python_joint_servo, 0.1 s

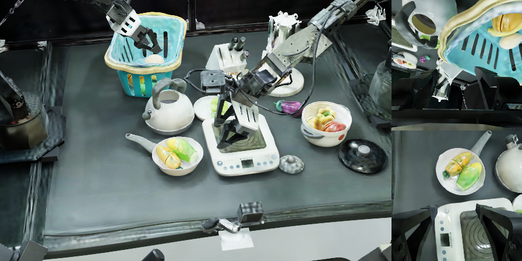R joints 24 17 8 -28 41 45, -151 18 103, 10 52 -85, 99 -8 7, 55. L joints 27 -24 46 -26 28 21, 118 147 179, 10 -67 -74, 93 33 -18, 61. Camera -1005 192 887, 74 -11 -66, -14 -99 0
right.servo_j([0.411, 0.288, 0.142, -0.481, 0.713, 0.794])
right.gripper.move(0.055)
left.servo_j([0.473, -0.414, 0.799, -0.453, 0.493, 0.374])
left.gripper.move(0.061)

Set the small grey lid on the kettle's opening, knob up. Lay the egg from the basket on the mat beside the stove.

right.servo_j([0.546, 0.257, 0.109, -0.565, 0.918, 1.076])
right.gripper.move(0.054)
left.servo_j([0.563, -0.287, 0.610, -0.234, 0.685, 0.233])
